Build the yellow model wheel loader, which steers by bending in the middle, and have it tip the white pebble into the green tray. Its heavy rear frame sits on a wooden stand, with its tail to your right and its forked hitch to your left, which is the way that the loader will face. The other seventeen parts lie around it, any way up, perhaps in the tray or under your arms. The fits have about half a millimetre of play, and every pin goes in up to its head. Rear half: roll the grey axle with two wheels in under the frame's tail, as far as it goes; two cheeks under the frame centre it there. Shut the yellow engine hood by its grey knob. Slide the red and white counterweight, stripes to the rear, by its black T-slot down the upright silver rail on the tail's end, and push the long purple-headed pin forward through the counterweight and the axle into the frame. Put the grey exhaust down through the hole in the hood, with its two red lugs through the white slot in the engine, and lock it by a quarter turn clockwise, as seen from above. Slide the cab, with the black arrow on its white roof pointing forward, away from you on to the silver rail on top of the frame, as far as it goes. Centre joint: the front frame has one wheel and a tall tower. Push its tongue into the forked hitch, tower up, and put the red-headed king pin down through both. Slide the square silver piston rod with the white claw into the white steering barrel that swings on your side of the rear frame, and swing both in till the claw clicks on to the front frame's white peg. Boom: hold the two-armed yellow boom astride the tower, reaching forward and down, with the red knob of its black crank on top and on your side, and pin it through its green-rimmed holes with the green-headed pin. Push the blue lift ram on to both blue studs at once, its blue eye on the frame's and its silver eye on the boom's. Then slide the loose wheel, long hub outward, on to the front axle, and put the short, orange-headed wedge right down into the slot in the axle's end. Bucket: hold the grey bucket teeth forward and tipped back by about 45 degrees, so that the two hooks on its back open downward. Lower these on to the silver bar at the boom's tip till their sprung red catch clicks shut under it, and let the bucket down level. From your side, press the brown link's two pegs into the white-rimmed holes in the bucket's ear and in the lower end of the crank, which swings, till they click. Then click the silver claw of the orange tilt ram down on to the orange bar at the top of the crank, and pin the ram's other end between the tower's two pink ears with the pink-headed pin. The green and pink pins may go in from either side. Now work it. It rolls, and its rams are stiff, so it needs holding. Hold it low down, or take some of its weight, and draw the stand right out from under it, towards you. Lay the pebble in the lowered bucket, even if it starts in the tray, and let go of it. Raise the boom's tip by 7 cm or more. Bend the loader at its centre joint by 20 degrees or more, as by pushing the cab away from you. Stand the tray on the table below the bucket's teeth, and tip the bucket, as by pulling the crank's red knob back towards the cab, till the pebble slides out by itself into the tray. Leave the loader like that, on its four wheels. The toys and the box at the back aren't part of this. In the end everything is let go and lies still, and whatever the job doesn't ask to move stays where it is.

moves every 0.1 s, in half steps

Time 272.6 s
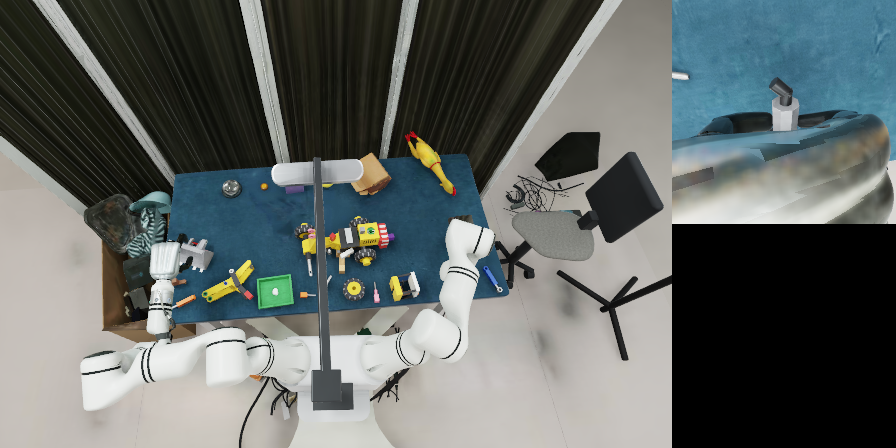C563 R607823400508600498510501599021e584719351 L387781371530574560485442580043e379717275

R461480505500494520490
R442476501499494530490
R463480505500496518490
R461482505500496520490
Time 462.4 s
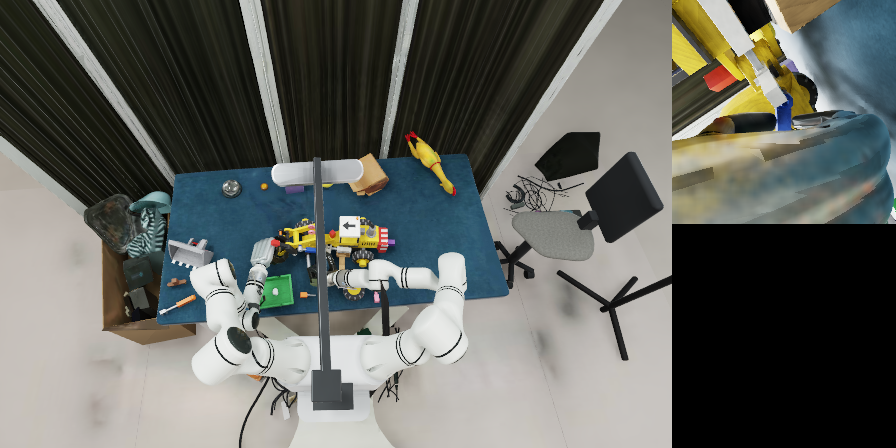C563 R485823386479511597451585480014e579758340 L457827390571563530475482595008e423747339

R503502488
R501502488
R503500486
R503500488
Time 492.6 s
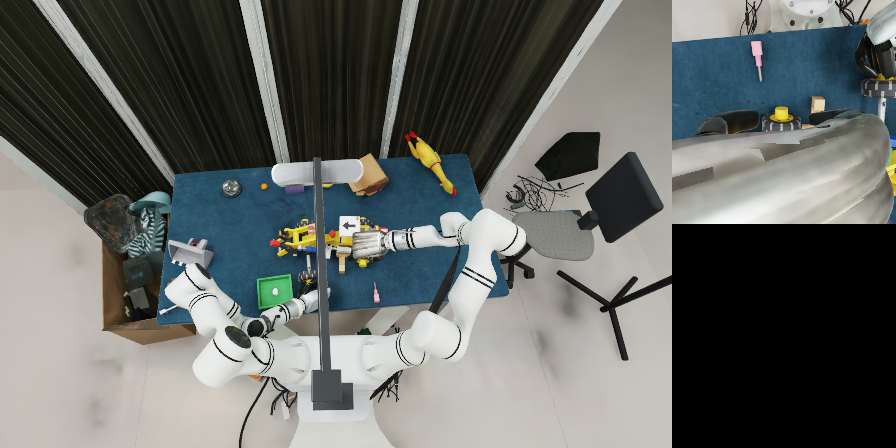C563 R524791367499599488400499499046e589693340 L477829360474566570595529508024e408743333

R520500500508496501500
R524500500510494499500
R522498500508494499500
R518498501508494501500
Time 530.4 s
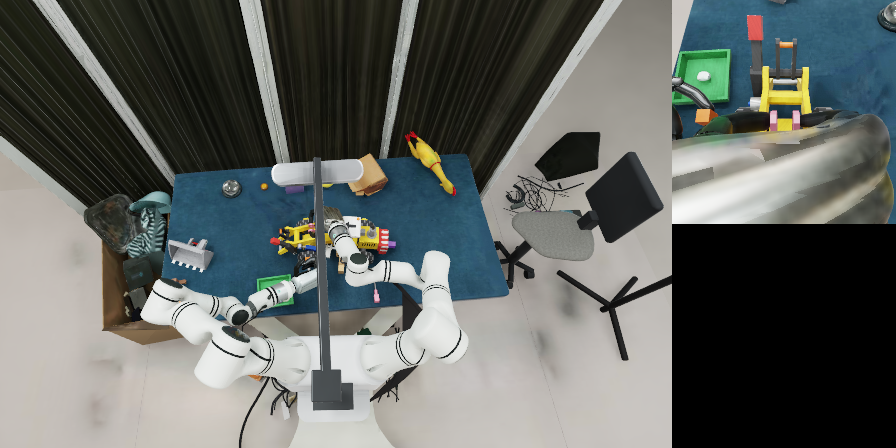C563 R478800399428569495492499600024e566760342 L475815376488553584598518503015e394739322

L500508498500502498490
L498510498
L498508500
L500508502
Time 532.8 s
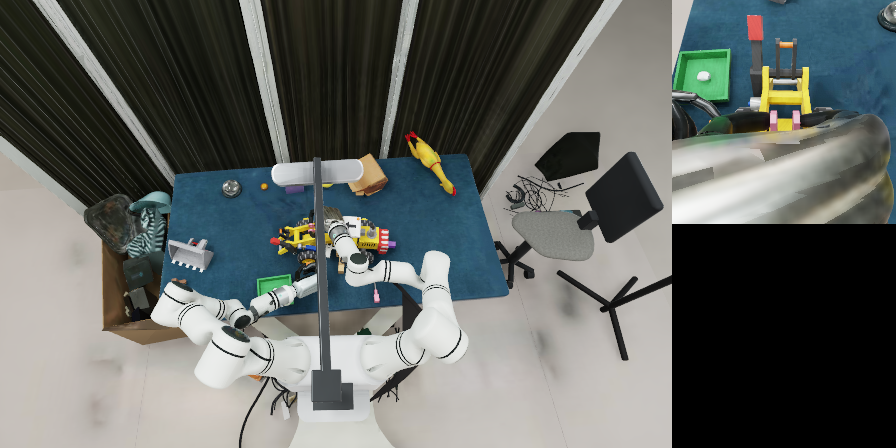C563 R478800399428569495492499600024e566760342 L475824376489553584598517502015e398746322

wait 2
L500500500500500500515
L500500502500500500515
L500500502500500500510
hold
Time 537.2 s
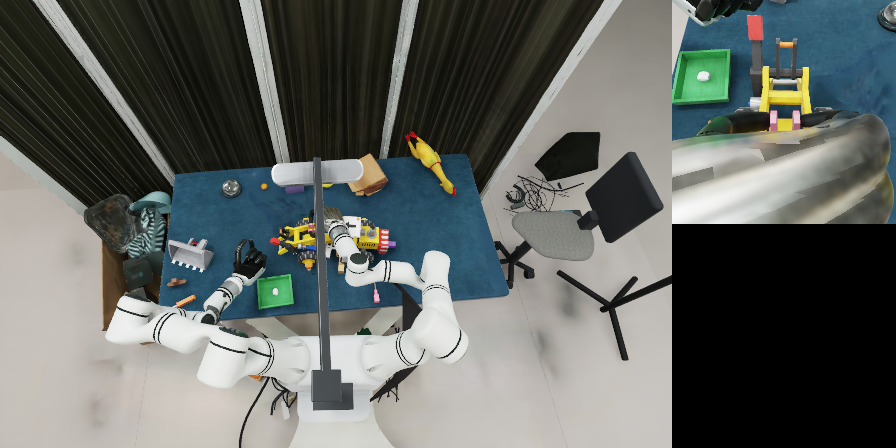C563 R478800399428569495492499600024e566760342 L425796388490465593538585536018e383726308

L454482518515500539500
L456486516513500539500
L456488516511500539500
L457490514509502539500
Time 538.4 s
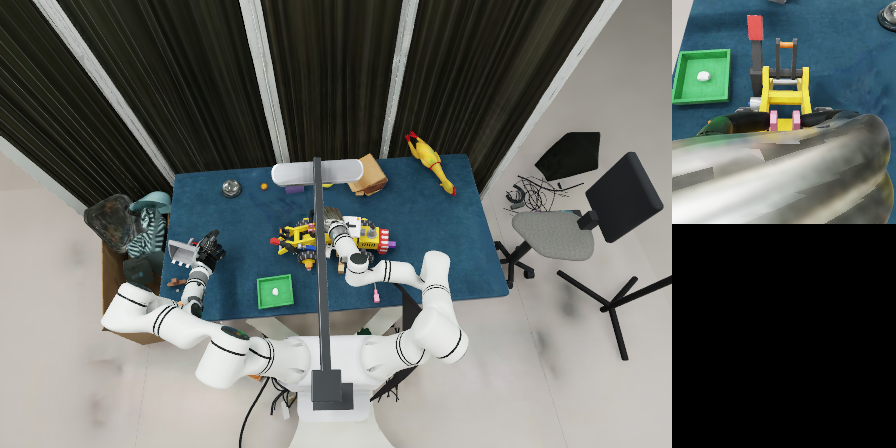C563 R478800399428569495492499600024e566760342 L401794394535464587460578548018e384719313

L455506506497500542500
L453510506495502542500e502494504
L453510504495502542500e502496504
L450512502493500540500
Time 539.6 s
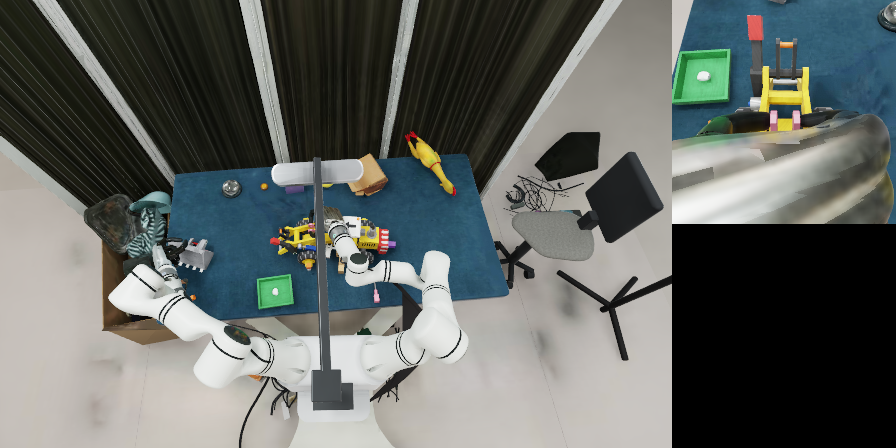C563 R478800399428569495492499600024e566760342 L370807391544531584411528536018e390716323

L445528487479500534500e507508511
L445532485477500532500
L447536484475500532500
L443540485473500532500
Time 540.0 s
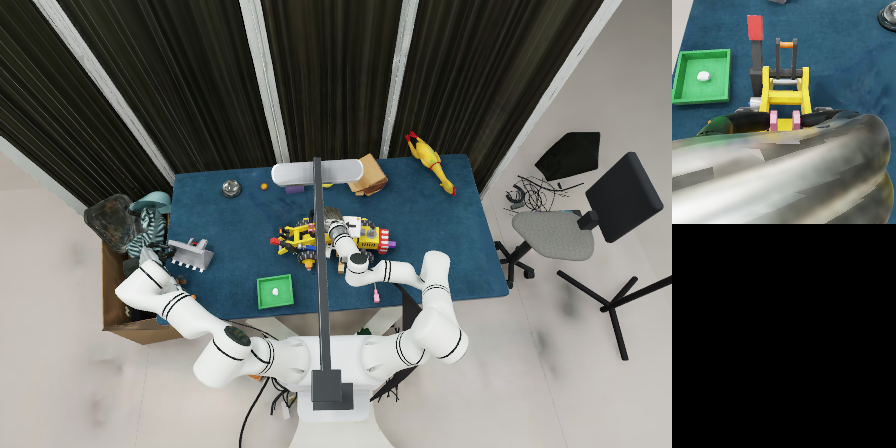C563 R478800399428569495492499600024e566760342 L357814387533556576406511533018e393719326

L445544483473500530500
L460556503478500526500
L474568520480500520500
L496544520489502509500
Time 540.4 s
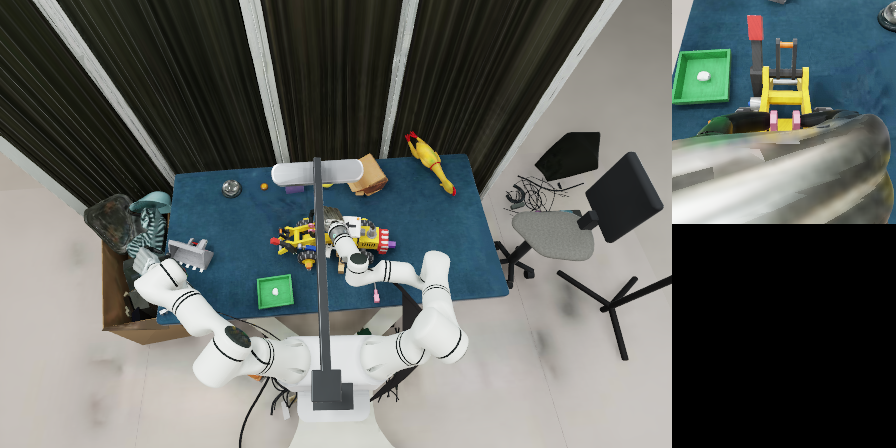C563 R478800399428569495492499600024e566760342 L349825388522572565405500532018e398728331

L503514508
hold
hold
hold
L501504506
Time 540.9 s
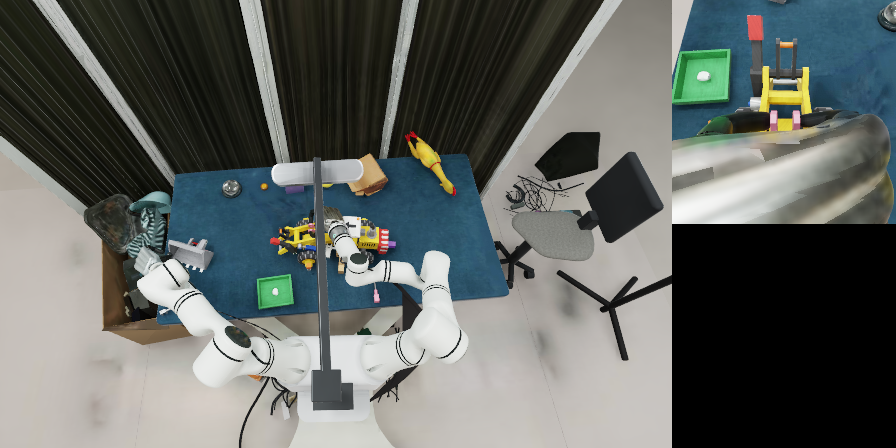C563 R478800399428569495492499600024e566760342 L349826388522573565405499532018e399729331

L503508508
L505512510
L505512510
L505510510
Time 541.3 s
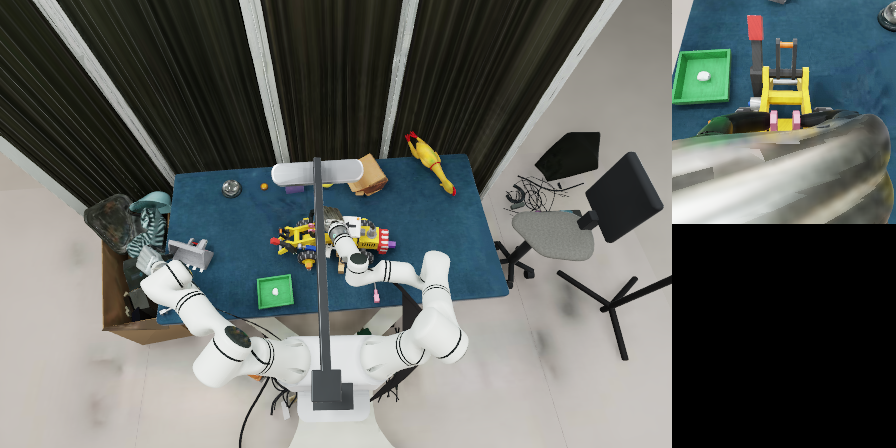C563 R478800399428569495492499600024e566760342 L350828390522573565405499533018e400731332

L505508508
L505510508
L505510510
L505510510
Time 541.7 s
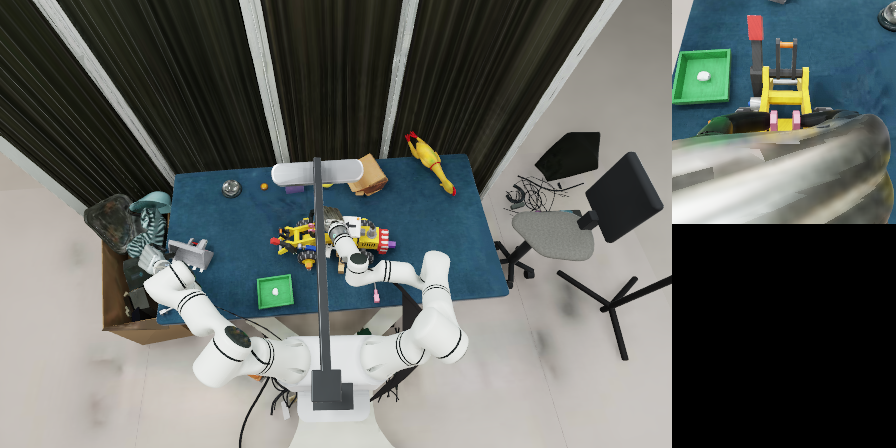C563 R478800399428569495492499600024e566760342 L350830392522573565406499533018e401734332

L505512510
L505512510
L505512508
L505512508
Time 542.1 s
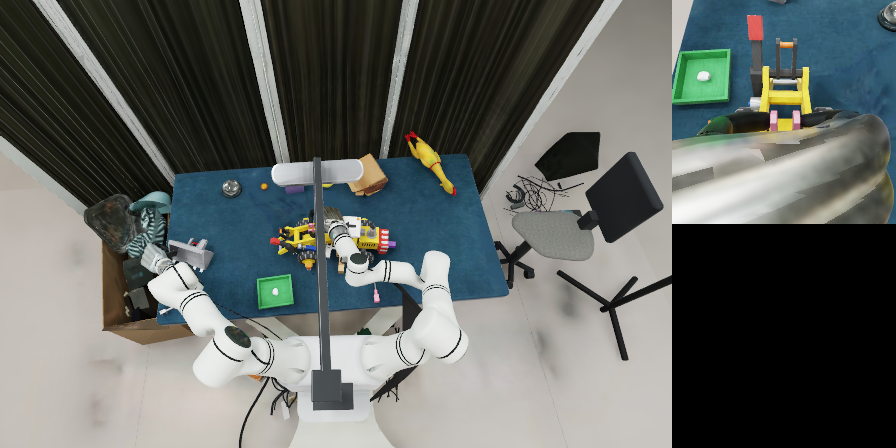C563 R478800399428569495492499600024e566760342 L351832394522573565406499533018e402736332

L505510508
L504506504
hold
hold
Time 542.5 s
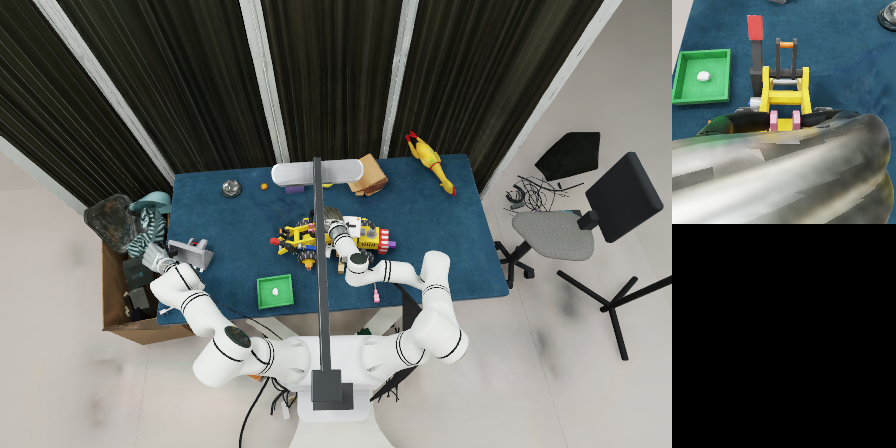C563 R478800399428569495492499600024e566760342 L351833395522573565406499533018e403737332

hold
L500502500502498498478
L500502500502498500478
hold
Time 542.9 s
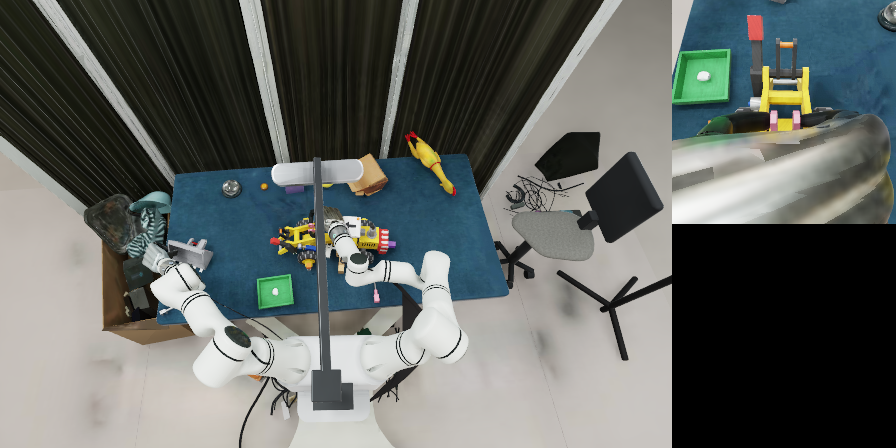C563 R478800399428569495492499600024e566760342 L351833395521572566405499532004e403738332

hold
hold
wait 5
L500488500
L500474500
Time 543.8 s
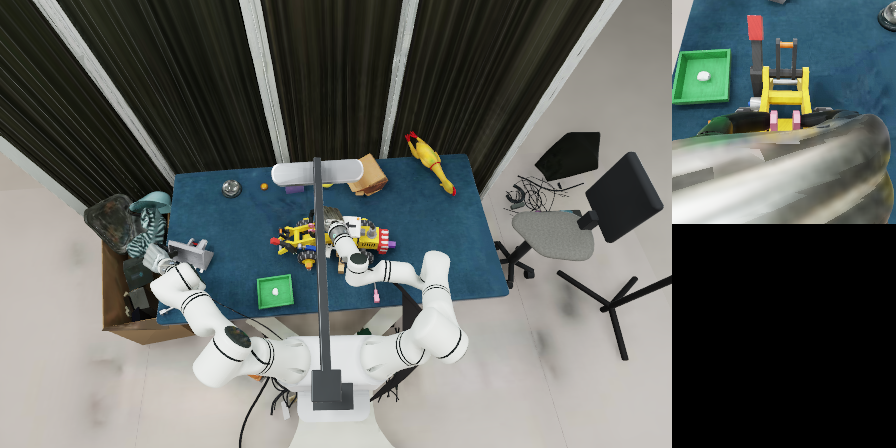C563 R478800399428569495492499600024e566760342 L352832394522573565405500532004e403736332

L498464502
L496460506
L496476504
L496488504
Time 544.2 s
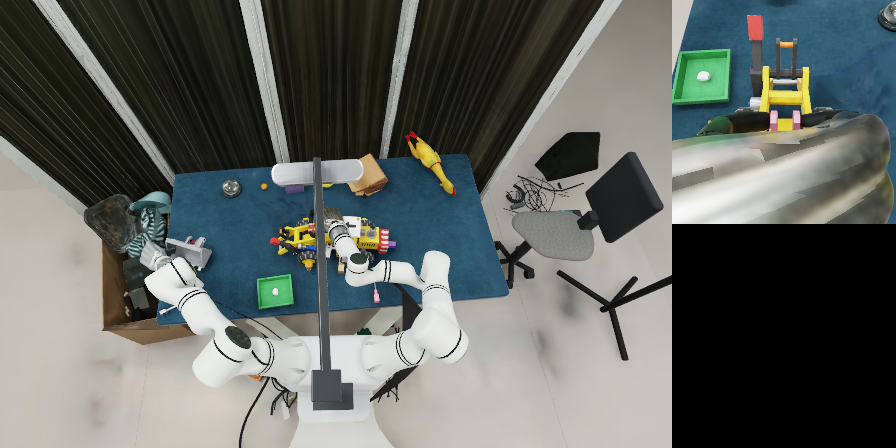C563 R478800399428569495492499600024e566760342 L352828394521573565405499532004e402731334

L498494504
L498494504
L498494504
L498494504
L498494504
L498496502
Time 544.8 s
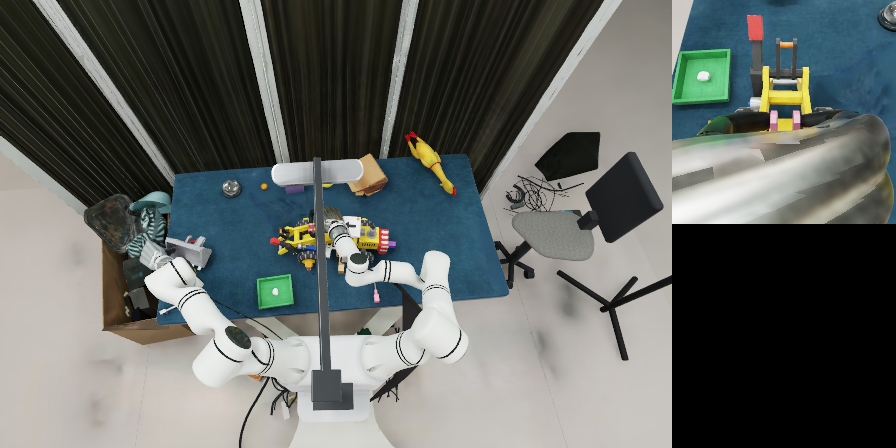C563 R478800399428569495492499600024e566760342 L352827395521572566405499532004e402731334

hold
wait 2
L528494506494514505500
L557490515489526513500
L568488522488530519500
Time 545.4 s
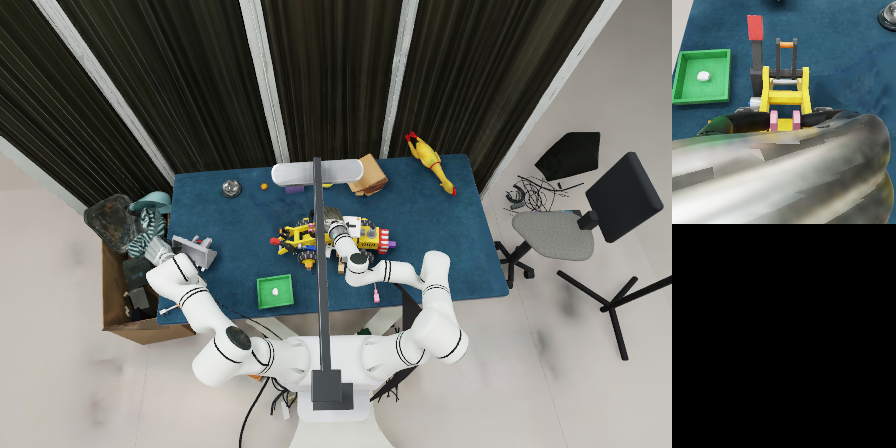C563 R478800399428569495492499600024e566760342 L359826397524577559410495543004e404729336

L569488520486530519500
L571490518487530517500
L571490518489530517500
L567488518489530517500
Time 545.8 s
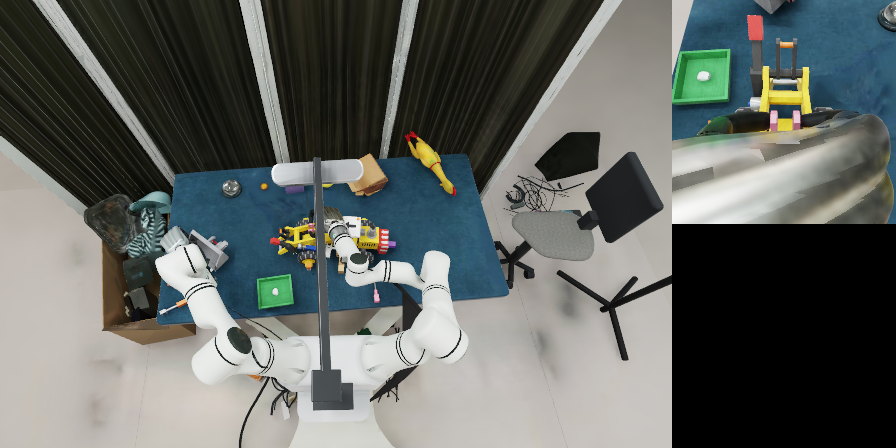C563 R478800399428569495492499600024e566760342 L373823400525585546422489562004e410725341

L571490518487530517500e521478514
L541494511491518509500e509486507
L541490513495516508500
L553490512489524515500
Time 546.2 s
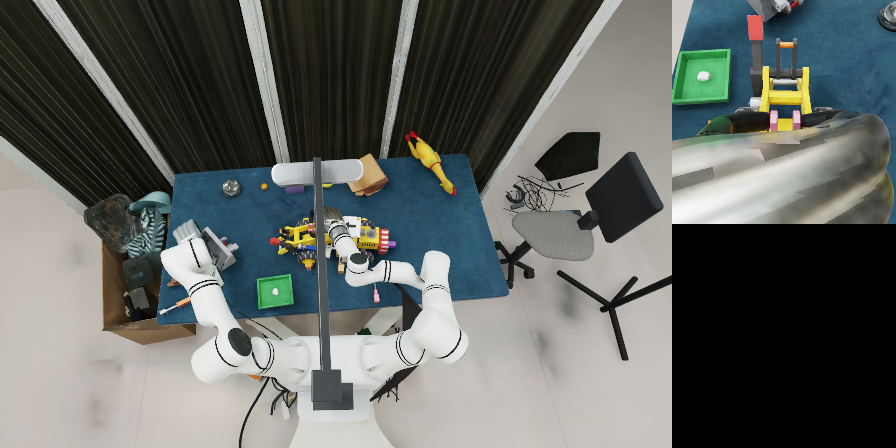C563 R478800399428569495492499600024e566760342 L384822403523591535435487575004e414721343

L573490520487530517500
L571490518487530517500
L571492516487530515500
L571492516487530517500e531476511
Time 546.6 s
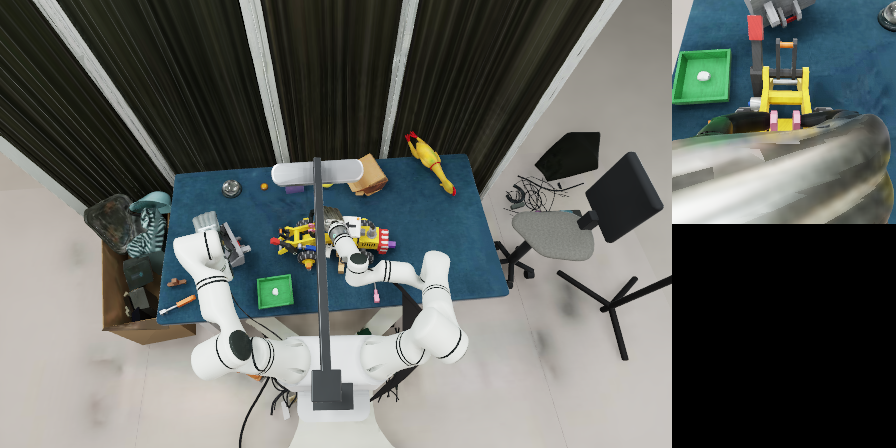C563 R478800399428569495492499600024e566760342 L398820407517596522455488588004e423716347

L571492516487530517500e531476509
L573490518487530515500
L571490518487530517500
L569490518487530517500
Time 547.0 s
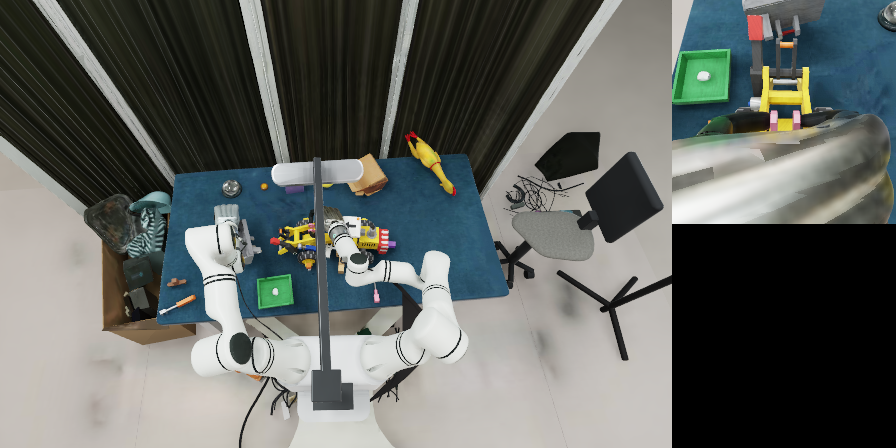C563 R478800399428569495492499600024e566760342 L413817411508599510477492597004e431711348

L569492516487530515500
L563494513487526515500
L541494509493518509500
L534500505498508504500e516496501
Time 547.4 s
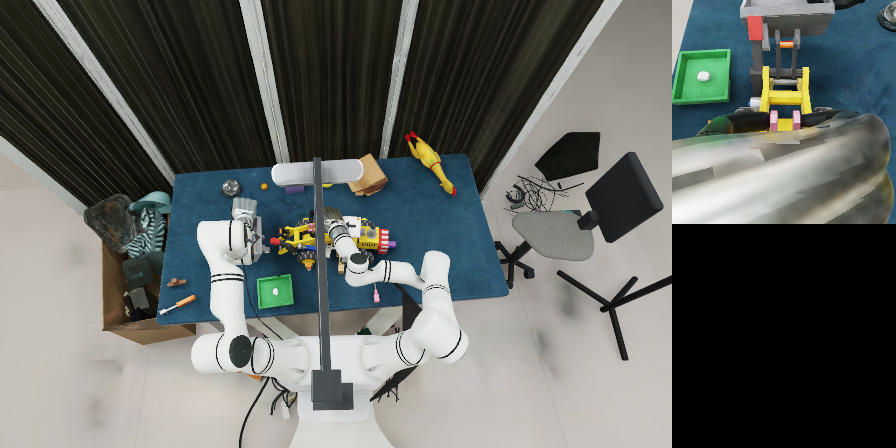C563 R478800399428569495492499600024e566760342 L424816413500600503493497600004e438708349

L530506501498504504500
L536506501
L528504502498502502500
L522504502
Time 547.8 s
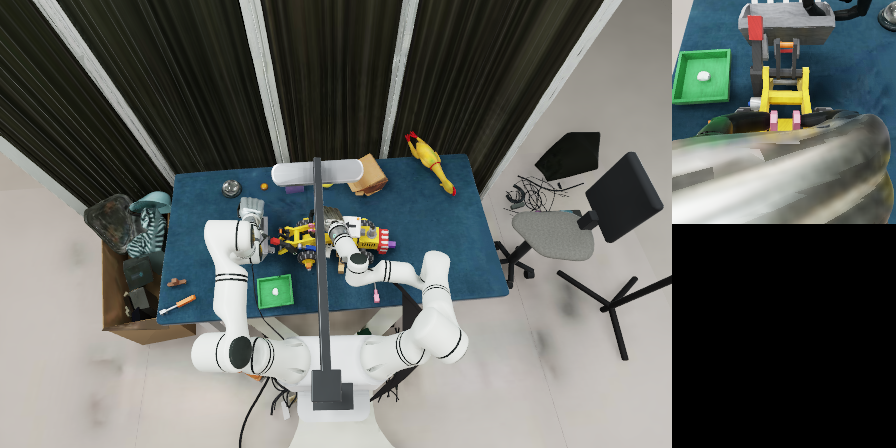C563 R478800399428569495492499600024e566760342 L429816414499600502494498600004e442708349

L520504502
L516504501498502500500
L516504501
L516504501498502502500
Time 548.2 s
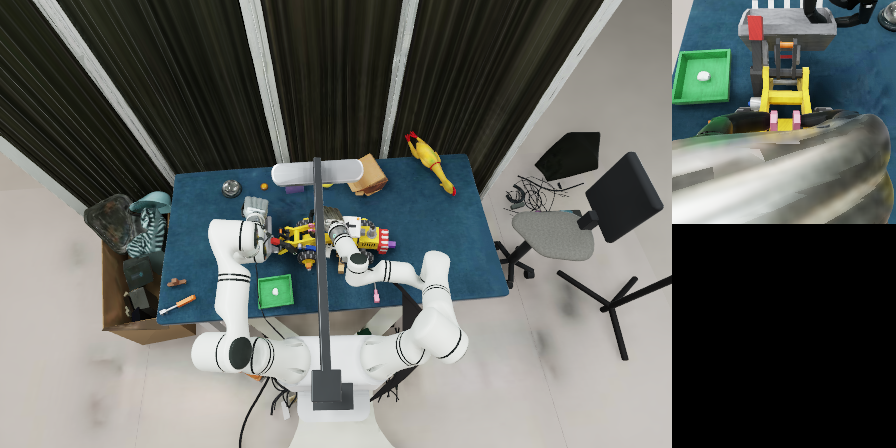C563 R478800399428569495492499600024e566760342 L432816414498600501495499600004e444708349

L514504501
L508502501
hold
hold
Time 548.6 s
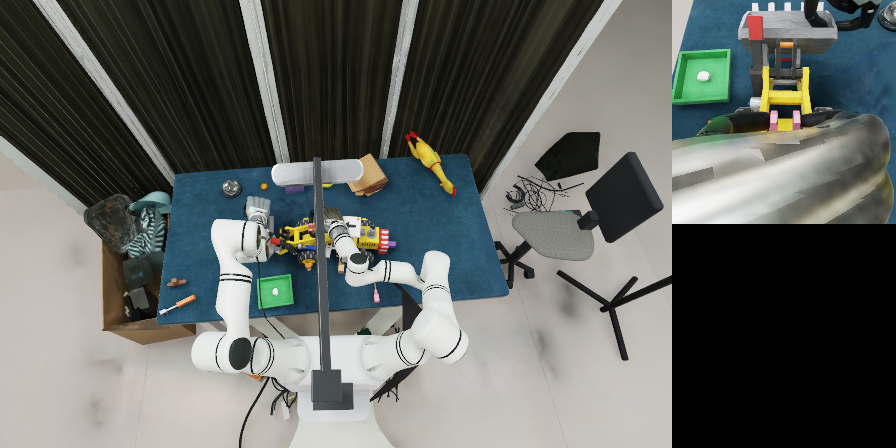C563 R478800399428569495492499600024e566760342 L434817414498600500496500600004e446708349

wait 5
L504502498
L508502497500498504500
L510502497
L510502499500498504500
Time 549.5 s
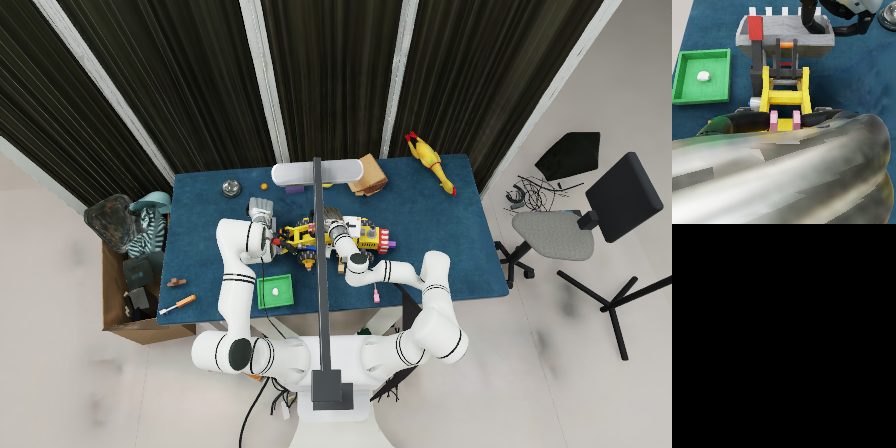C563 R478800399428569495492499600024e566760342 L436817413496600500495500600004e449708349

L506500500
L510500501
L506502500
L508502501
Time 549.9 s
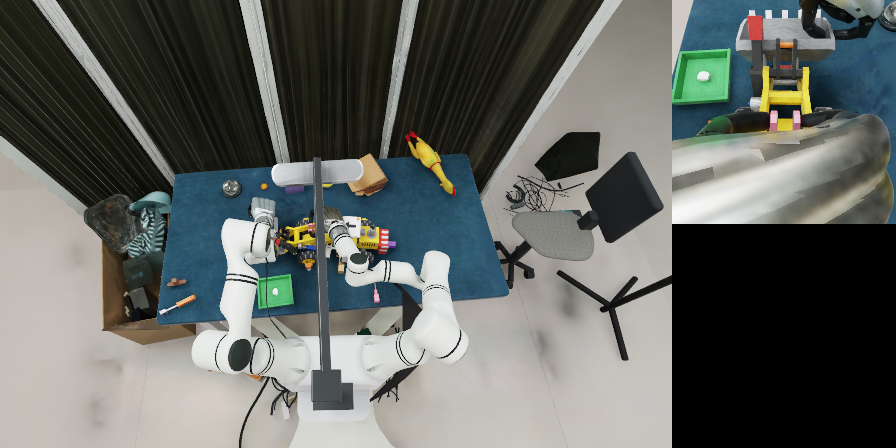C563 R478800399428569495492499600024e566760342 L437818413495600500494500600004e451709348

L508502501
L508502501
L508502501
L508502501
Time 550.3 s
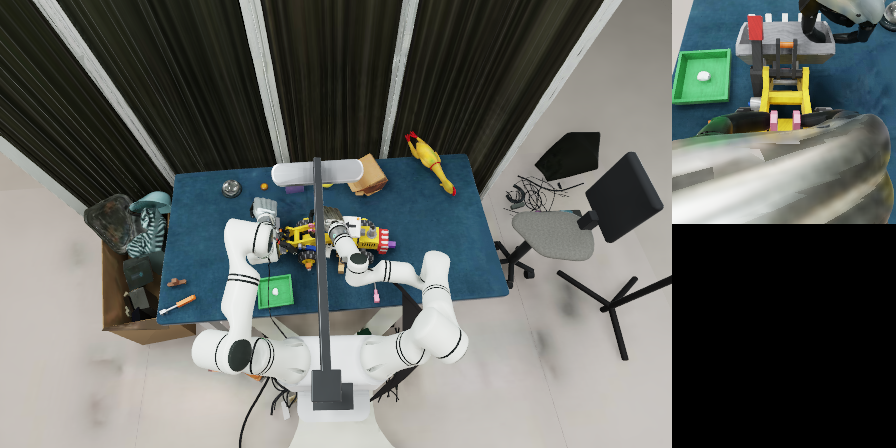C563 R478800399428569495492499600024e566760342 L439818414495600500494500600004e453709348

L508504501
L508504501
L506502500
hold
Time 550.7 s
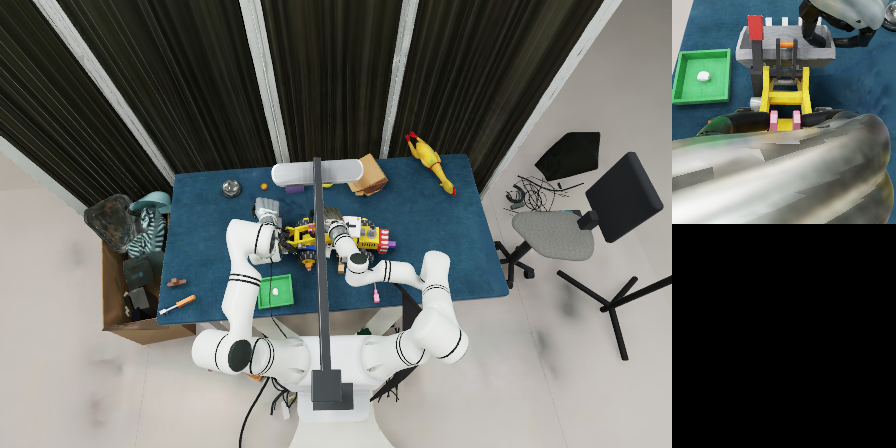C563 R478800399428569495492499600024e566760342 L440818414495600500494500600004e453710348

hold
hold
L500504500498502498500
L502508500496502498500
L500508500
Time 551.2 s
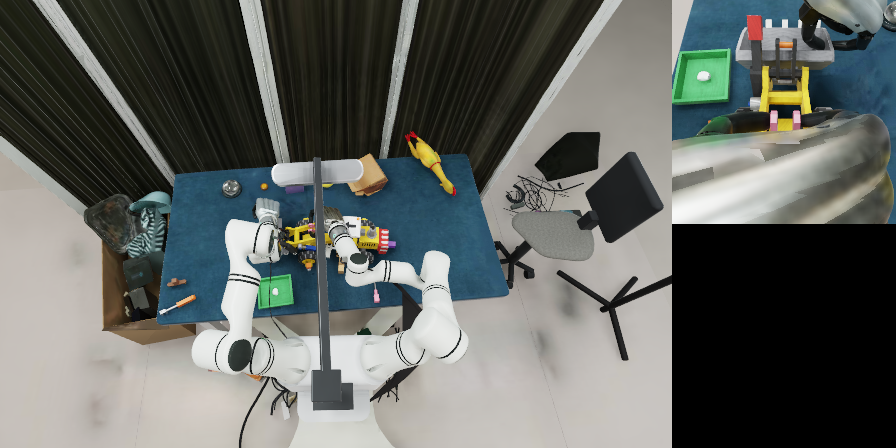C563 R478800399428569495492499600024e566760342 L441819414496600498495502600004e453710348

L500508502
L498512500
L498512498
L498510498
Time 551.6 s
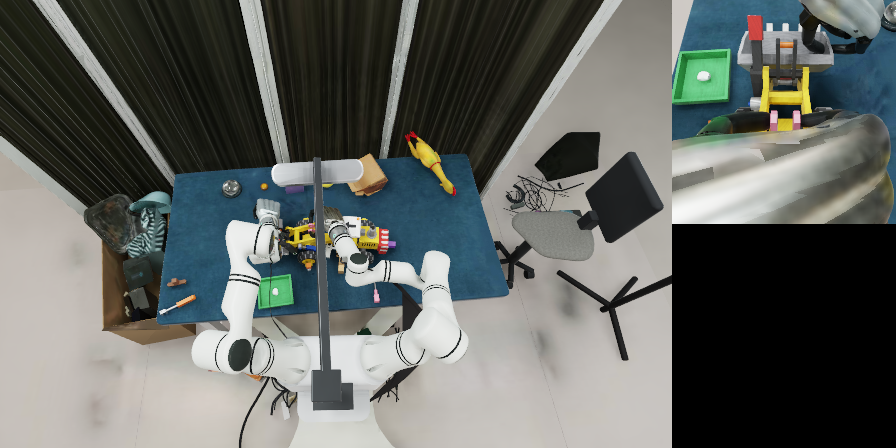C563 R478800399428569495492499600024e566760342 L441821414496600498495502600004e453712349

L498510500
L498510500
L496512500
L496510500
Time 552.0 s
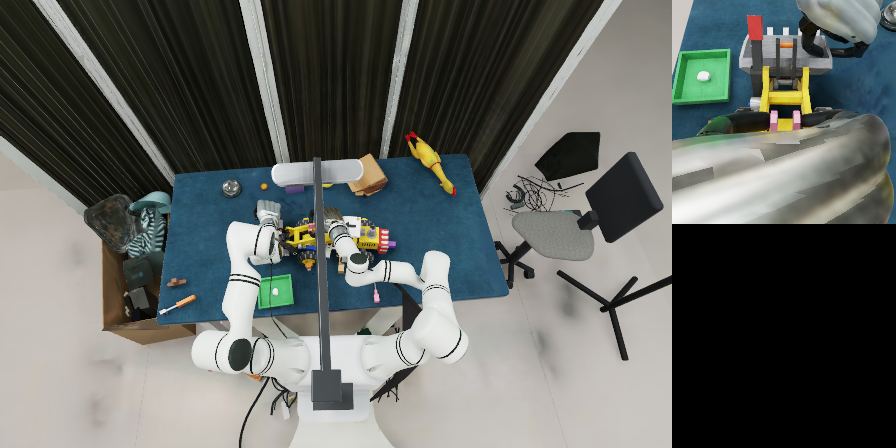C563 R478800399428569495492499600024e566760342 L441823414496600498495502600004e453714349

L498510500
L498506500
hold
hold
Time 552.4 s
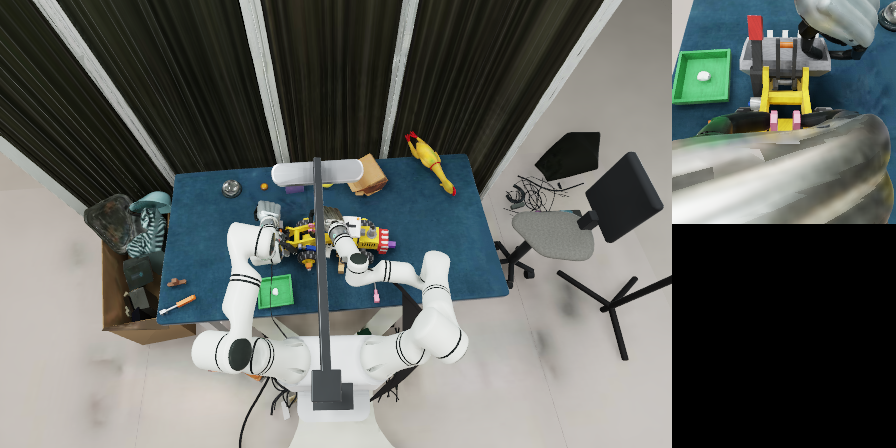C563 R478800399428569495492499600024e566760342 L441825414496600498495502600004e453715349

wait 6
L498502500
L498504500
L498506500
L496506498498498502500
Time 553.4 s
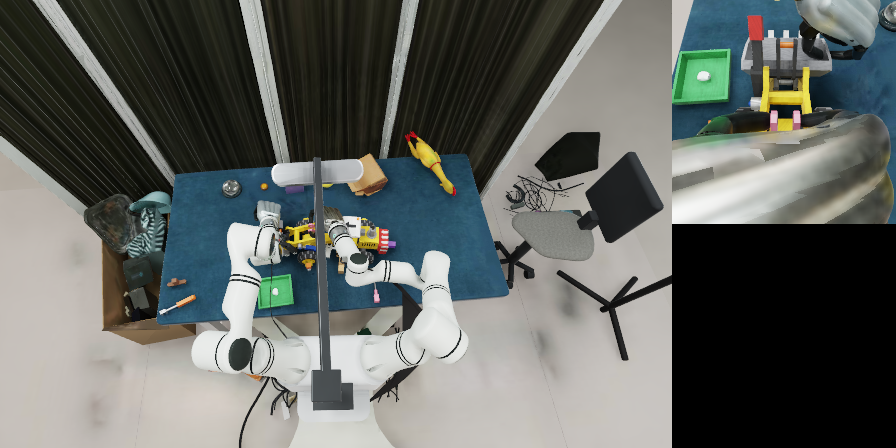C563 R478800399428569494492499600024e566760342 L441825414496600498495502600004e452715349

L496504498
L500500500500500500500
hold
hold
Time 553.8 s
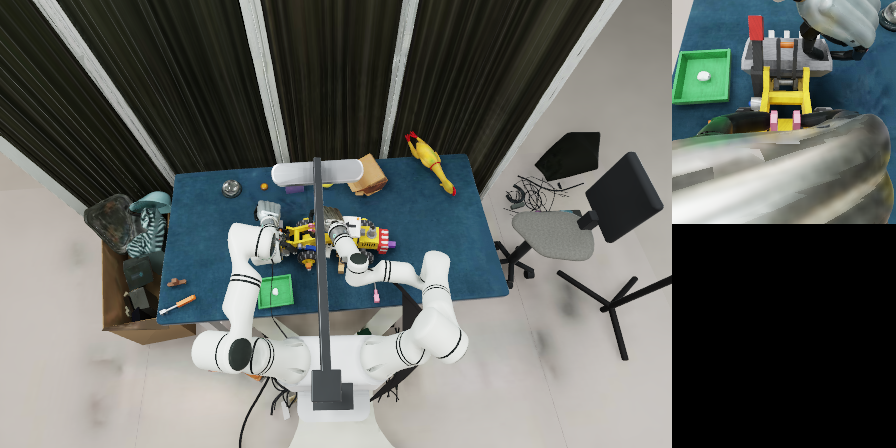C563 R478800399428569494492499600024e566760342 L441825414496600498495502600004e453715349

hold
hold
L498500498
L498498496
L498498496
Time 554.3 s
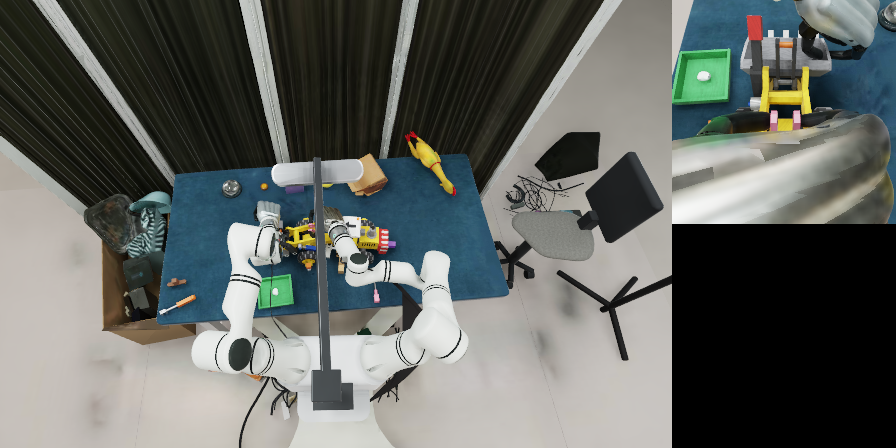C563 R478800399428569494492499600024e566760342 L441825414496600498495502600004e453715349

hold
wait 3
L502498500
L502496500
L500494500
